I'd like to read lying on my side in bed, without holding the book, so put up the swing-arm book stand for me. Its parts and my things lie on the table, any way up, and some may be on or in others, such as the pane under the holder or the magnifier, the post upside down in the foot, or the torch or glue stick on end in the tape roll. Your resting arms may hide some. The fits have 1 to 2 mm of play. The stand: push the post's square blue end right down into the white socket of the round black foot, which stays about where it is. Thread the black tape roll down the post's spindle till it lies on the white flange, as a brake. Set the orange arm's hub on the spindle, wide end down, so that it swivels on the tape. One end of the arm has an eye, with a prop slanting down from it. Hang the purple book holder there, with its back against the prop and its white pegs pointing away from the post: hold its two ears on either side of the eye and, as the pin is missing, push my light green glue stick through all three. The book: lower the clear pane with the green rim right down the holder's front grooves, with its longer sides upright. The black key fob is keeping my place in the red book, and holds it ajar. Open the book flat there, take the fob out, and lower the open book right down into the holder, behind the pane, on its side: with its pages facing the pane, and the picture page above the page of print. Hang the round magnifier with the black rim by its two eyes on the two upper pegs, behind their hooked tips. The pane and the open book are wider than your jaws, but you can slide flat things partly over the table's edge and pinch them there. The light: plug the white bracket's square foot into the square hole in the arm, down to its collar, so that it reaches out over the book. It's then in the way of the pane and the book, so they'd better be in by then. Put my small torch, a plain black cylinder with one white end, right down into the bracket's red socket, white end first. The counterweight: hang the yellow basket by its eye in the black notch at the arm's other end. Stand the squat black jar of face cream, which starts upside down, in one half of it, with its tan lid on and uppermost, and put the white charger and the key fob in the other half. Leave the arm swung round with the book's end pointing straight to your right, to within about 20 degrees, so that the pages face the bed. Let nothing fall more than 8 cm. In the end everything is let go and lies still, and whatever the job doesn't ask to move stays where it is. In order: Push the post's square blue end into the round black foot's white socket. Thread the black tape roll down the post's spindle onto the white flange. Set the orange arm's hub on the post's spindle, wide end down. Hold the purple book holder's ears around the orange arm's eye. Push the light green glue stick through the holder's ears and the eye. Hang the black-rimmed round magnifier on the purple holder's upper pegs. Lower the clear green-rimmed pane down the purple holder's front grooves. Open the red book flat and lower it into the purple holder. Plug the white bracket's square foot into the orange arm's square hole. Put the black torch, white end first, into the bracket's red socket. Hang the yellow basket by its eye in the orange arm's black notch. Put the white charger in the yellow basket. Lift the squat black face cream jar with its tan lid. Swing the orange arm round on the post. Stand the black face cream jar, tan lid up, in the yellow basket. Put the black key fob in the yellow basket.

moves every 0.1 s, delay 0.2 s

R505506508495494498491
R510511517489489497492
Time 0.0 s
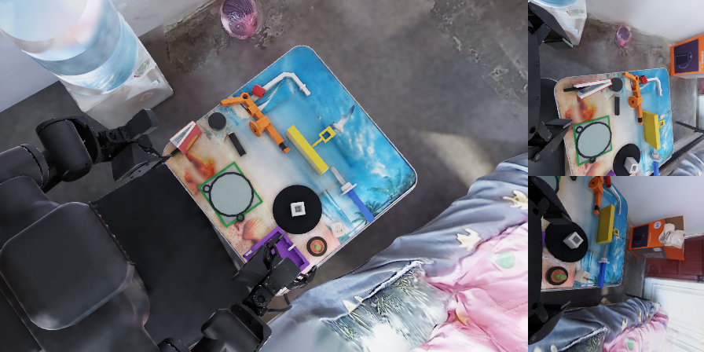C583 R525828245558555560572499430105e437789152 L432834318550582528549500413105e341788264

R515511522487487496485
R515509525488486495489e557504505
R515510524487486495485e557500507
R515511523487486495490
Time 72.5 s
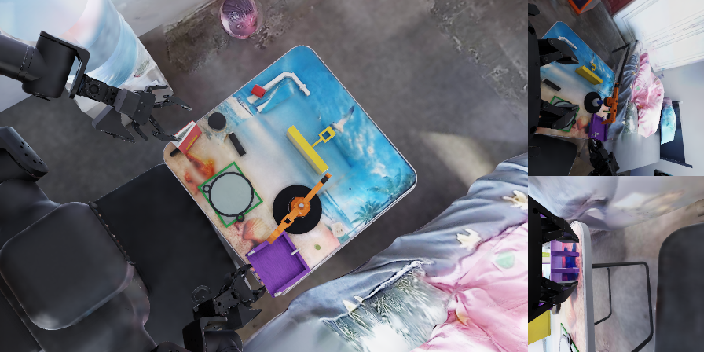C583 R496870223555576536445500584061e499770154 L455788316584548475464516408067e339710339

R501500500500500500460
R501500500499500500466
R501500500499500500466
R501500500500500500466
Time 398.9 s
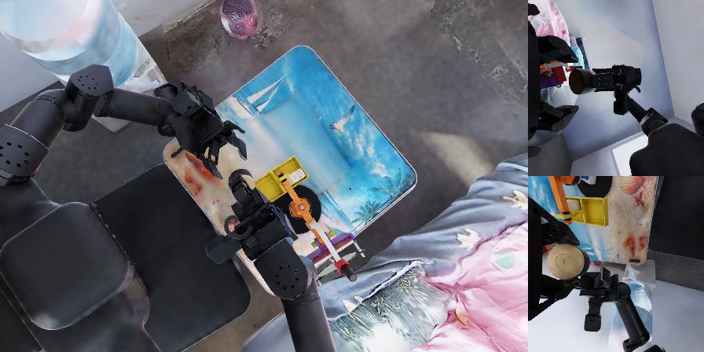C583 R487796283475576560444439556052e521741170 L480798291542467415419529449071e392780326

R505509501495501498490 L498502502505502499500
R507512500493502498490 L496505502508503499500
R507513501492503498490 L496505503510503500500
R507514501492503497490 L496505504510502500500
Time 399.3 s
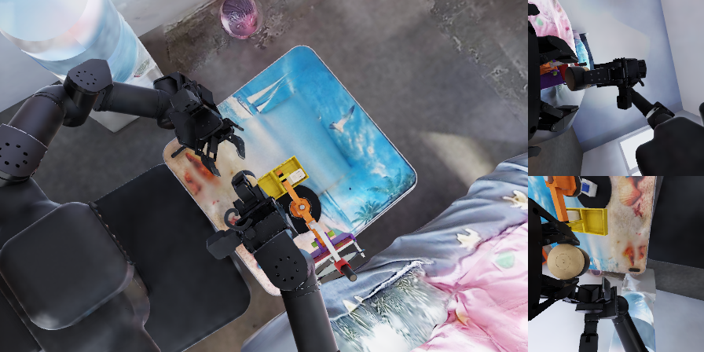C583 R489800283479582553443445562052e522742174 L479799291538474411418534455071e392778328

R504508502495501498490 L498502502506501500500e497498503
R504508501495501498490 L497502501505502500494
R507511500493502497490 L496504502507503499494
R507514500492503497490 L495506503509503499495
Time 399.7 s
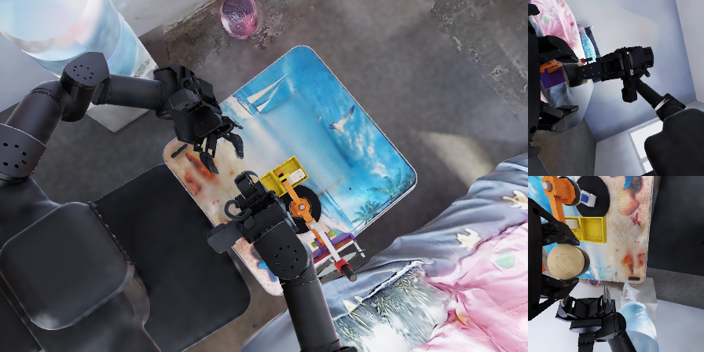C583 R491805283483587546443454568052e522743179 L478801292536484408416538461070e392776331

R507514501492503497490 L496505504509502499500
R504509501495502499490 L497503503506501500500
R505509501495501499490 L497502502506502500500
R507512500493502497490 L496505502507503500500
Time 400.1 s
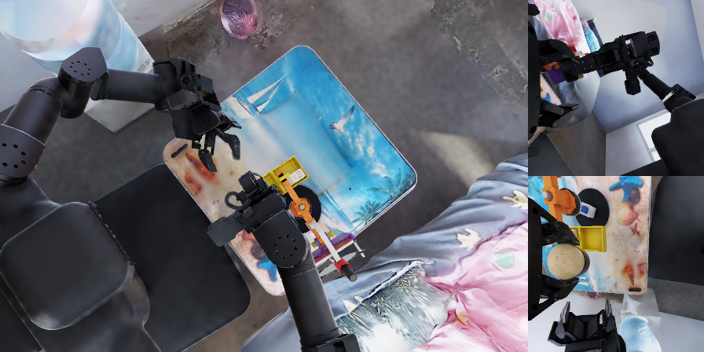C583 R492810283487592537444463574052e522744184 L476803293533494406416543468065e392774332

R507514500492502497490 L496505503509503500500
R506513500492502497490 L495506503509503500500
R506508501495502498490 L497502503505502499500
R505509501495502498490 L497504502506502499495
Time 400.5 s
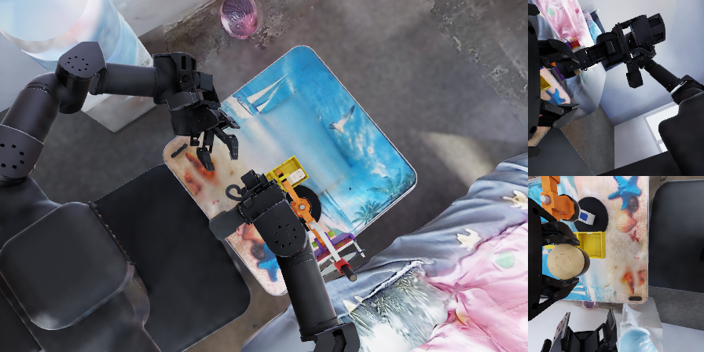C583 R495815283492596527444473578052e522745189 L474806294529505404414546476065e391772334

R507512500493502497490 L495507503508502500495
R506514500492502497490 L495506504509502500500
R507514500491503497490e496508516 L495506503509503500500
R505509500494502498490e497507510 L497503502505502499500
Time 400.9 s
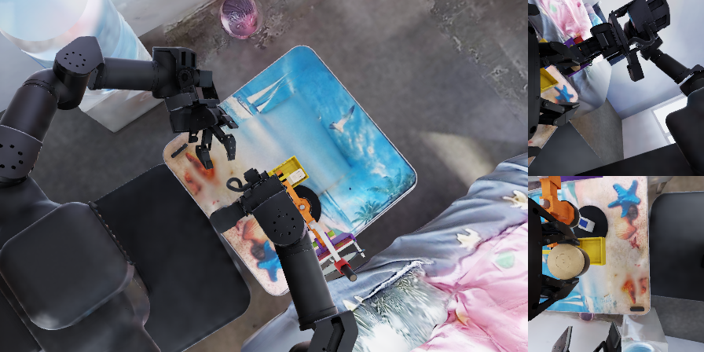C583 R497819283496598519445482582052e522746194 L472809295526514405414548483061e391770336

R503509501495502499490 L497503503505502499500
R506512500493502498490 L495507503508503500500
R506515500492503497490 L495507505509503500500
R507515499492503497490 L495506504509503500500
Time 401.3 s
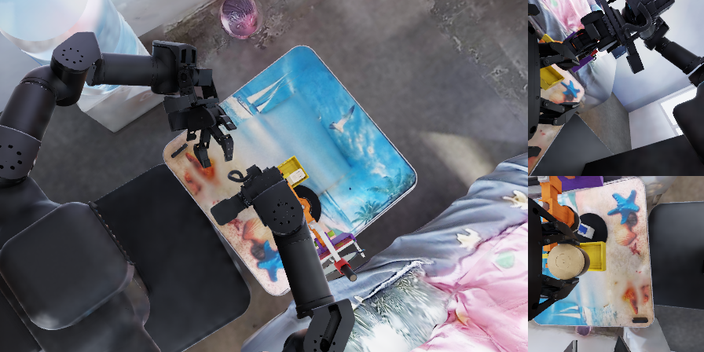C583 R499824283500600508447494585052e520748200 L470811296522525406414550493061e390767338

R504509500495501498490 L497504503506502500500
R503504500 L496505503507502499495
L492510504510503499495
L492510506511504499500
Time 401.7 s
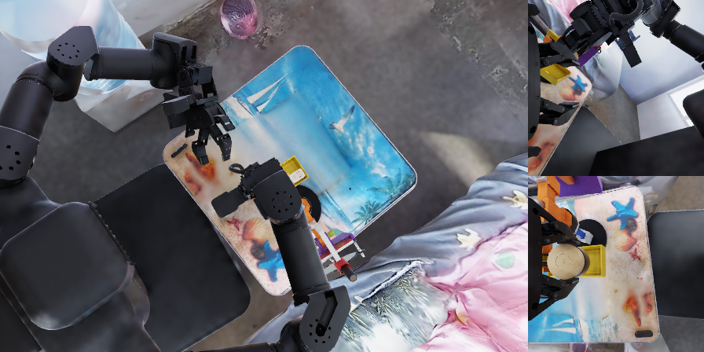C583 R500827283503600502448500585052e519749203 L469814297519533408414550500059e390765340

L496504504507503500500
L496504504507502500500
L493509505509503499500
L492510505510504499500
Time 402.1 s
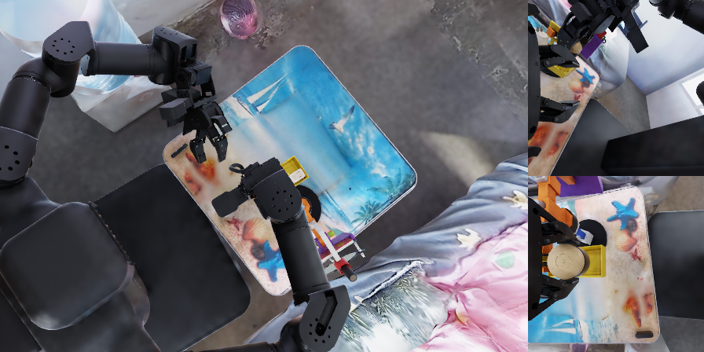C583 R501827283503600502448500585052e519749203 L466818298515545412414550510056e388763341

L496505504507503499500
L496505504507503499494
L494509505510503499494
L493509506511503499500
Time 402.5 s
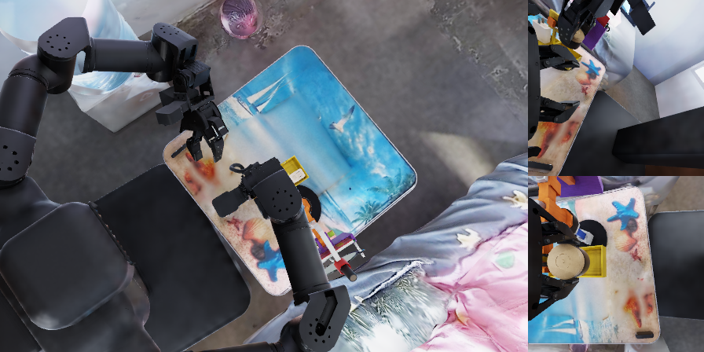C583 R501827283503600502448500586052e519749203 L463822300511555417415548520055e387761342

L495505505508503499500
L495506504507503499500e495500500
L494509505509503499500e494500500
L492511505509503500500
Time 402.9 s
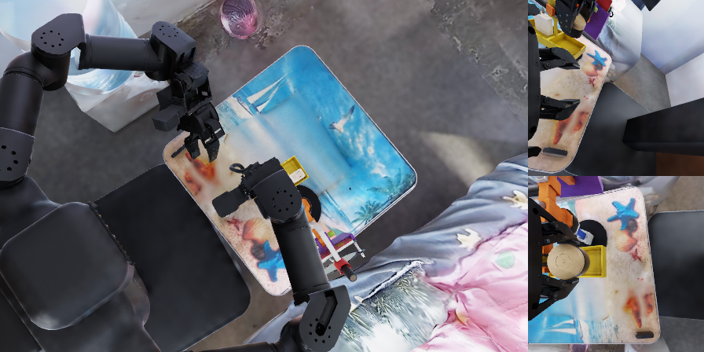C583 R501827283503600502448500586052e519749203 L460826302508566425416546531051e385759343

L494508504507503500500
L494508504508503499495
L493510506509504499495
L493509506509504499500
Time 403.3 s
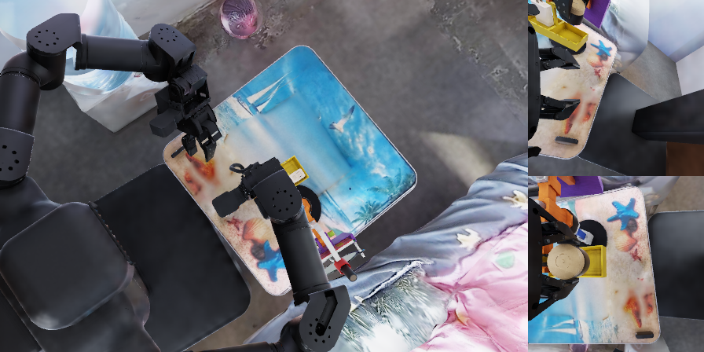C583 R501827283503600502448500586052e519749203 L457831304505575434418541541048e383759344

L494508505508503499500
L494508505508503499500
L493510505509503499500
L492510505509504499500
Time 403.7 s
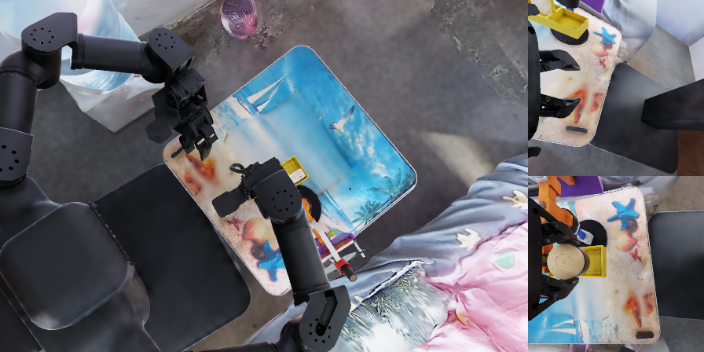C583 R501827283503600502448500586052e519749203 L454835306503582443420536548046e381758344

L492510503508504499500
L492510504508503500500
L491511504508503500500
L490511504509504499500
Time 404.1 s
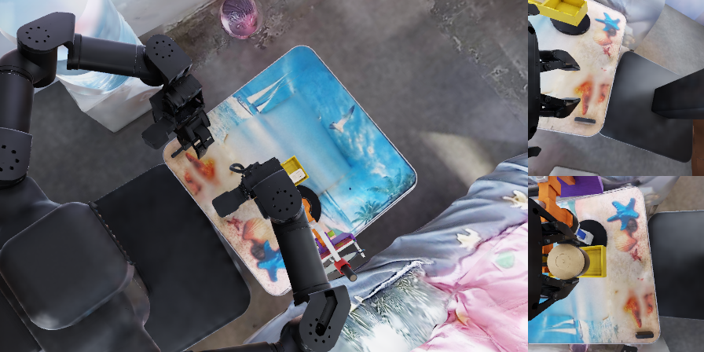C583 R501827283503600502448500586052e519749203 L452839309501589454423531556046e379757345

L490511504508504499500
L491511503508504500500
L491512504509503500500
L491511503508504500500
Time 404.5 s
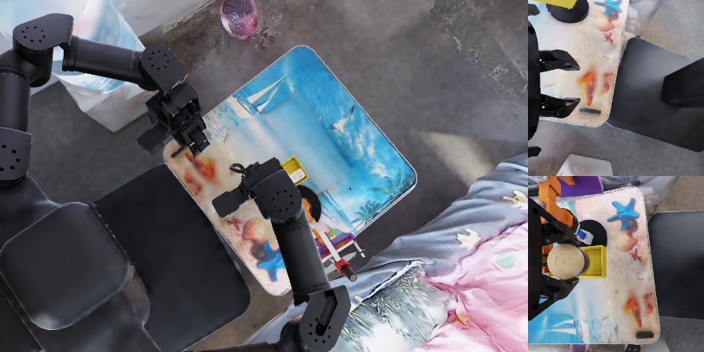C583 R501827283503600502448500586052e519749203 L448844312500594467427522564046e377757345

L491510503507504500500
L494506502505502500500
L494506501505502500500
L494508503506502499500
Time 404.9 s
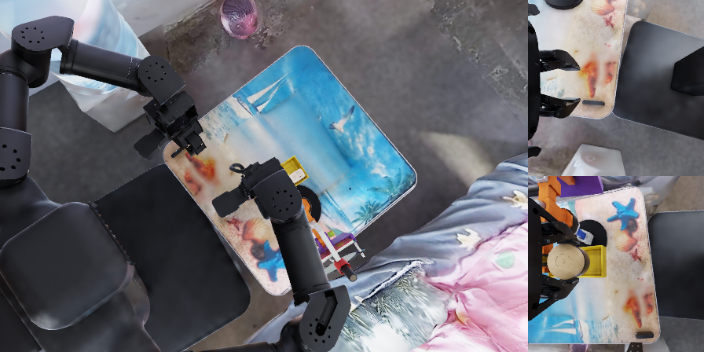C583 R501827283503600502448500586052e519749203 L446848313499597475429517569046e375757344

L492508502505502500500
L493507502505502500500
L494506502505503500500
L494506501504503500500
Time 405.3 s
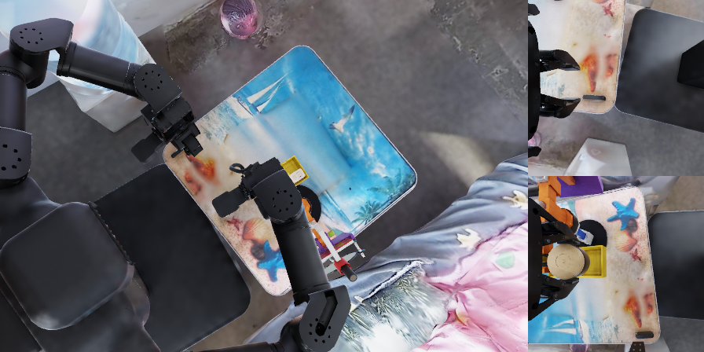C583 R501827283503600502448500586052e519749203 L444850315500599483431512572046e374758344

L495505502503502500500
L495505502503501500500
L496504502503501500500
L495504501503501500500
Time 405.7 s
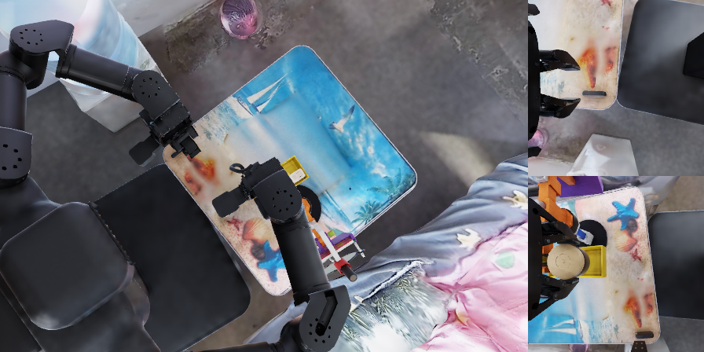C583 R501827283503600502448500586052e519749203 L443852316500599489433508574046e373758344

L496504501503501500500
L495504501503502500500
L496504501503502500500
L496504501503501500500
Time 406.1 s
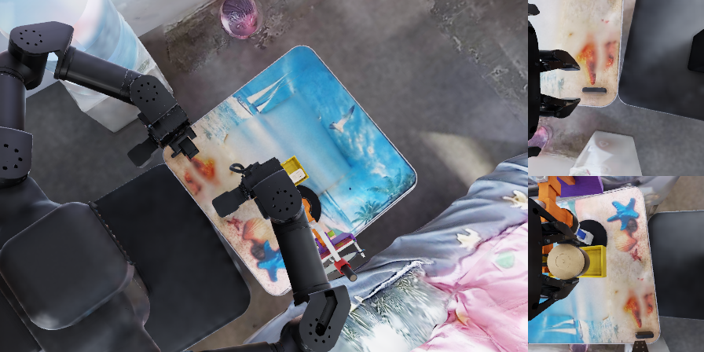C583 R501827283503600502448500586052e519749203 L441854316500600493435505576046e373759344

L496504501503501500500
L496504501503502500500
L496504501503502500500
L496504501503501500500
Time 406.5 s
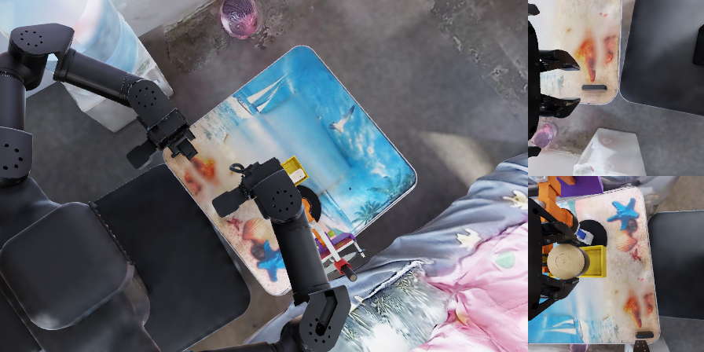C583 R501827283503600502448500586052e519749203 L441855317500600497436502577046e372759343

L496503500
L497502500
L498501500
hold
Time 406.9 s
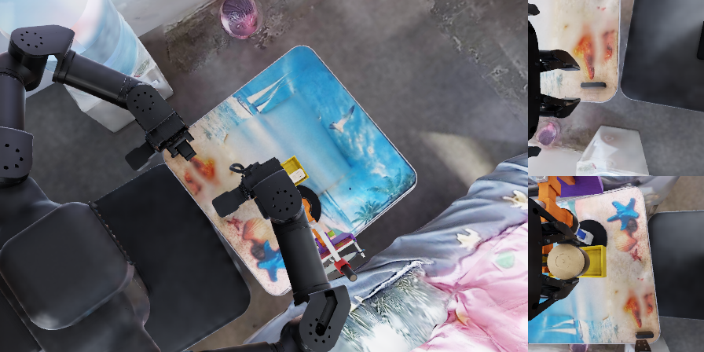C583 R501827283503600502448500586052e519749204 L440856317500600500437500577046e372760343

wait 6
R500506500 L500505499500500500494
R500512499 L500511499500499500494
R499516498 L499514498500498500495
R498512498 L499509499
R498511499499501501490 L500509499500499500494
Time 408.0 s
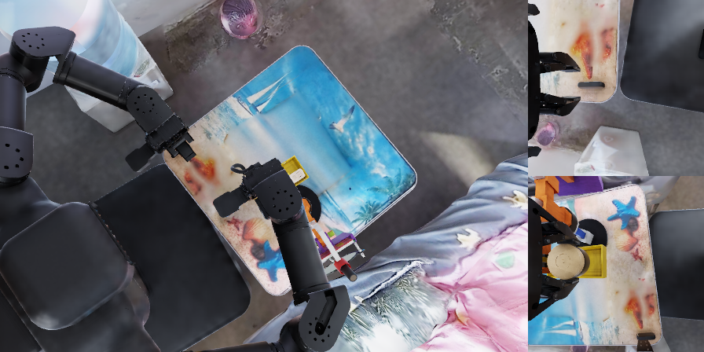C583 R501830282503600502448500586052e519750204 L439860317501600500436500577041e372761342

R498511500 L501511499500499500494
R498513499 L499512498
R498510499 L500509499
R498508499 L500508500500499500495
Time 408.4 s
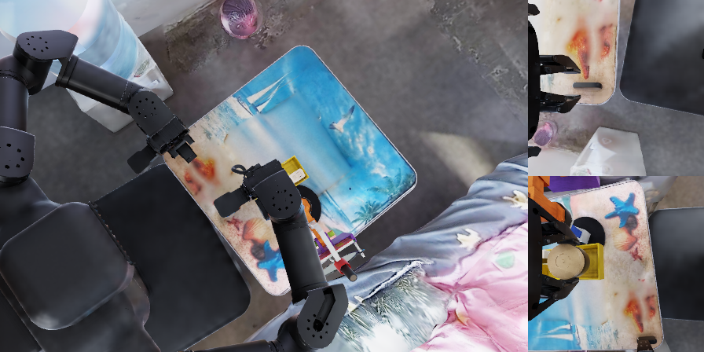C583 R501834282502600502449500586052e518751204 L439864316500600500435500576035e373762342

R498508500 L501508500
R498508500 L500509500
R498507499 L500507500
R498506500 L500506500
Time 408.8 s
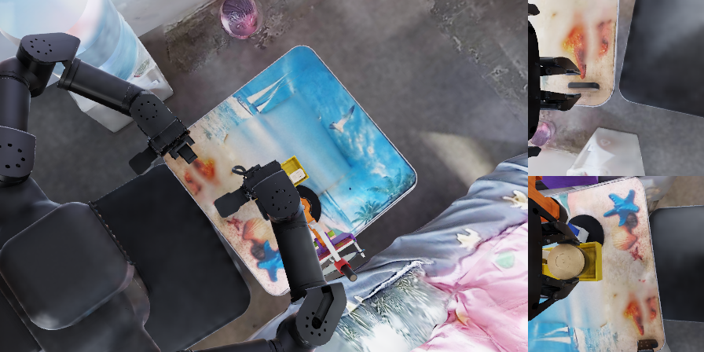C583 R501837282502600501449500586052e517753205 L439867316501600500434500575030e374764341

R499506500 L500506500
R498506500 L500506500
R498506499 L500506500
R498505500 L501505500
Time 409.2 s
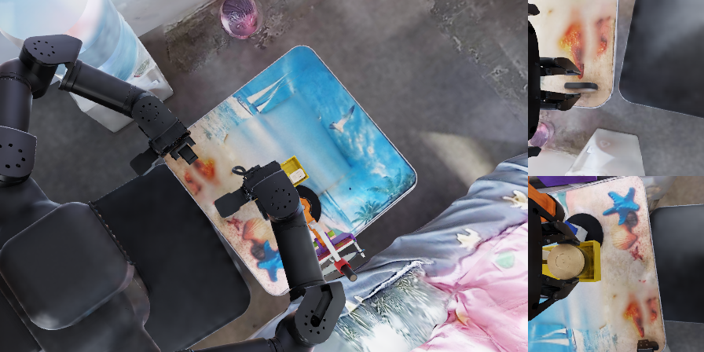C583 R501839282502600501449500586052e517753205 L439869316501600500434500575030e375765340

R500505500 L500503500500500500470
R500505501 L500501500500500500470
R500506501 L500500500500500500482
R500505501 L500500500500500500490
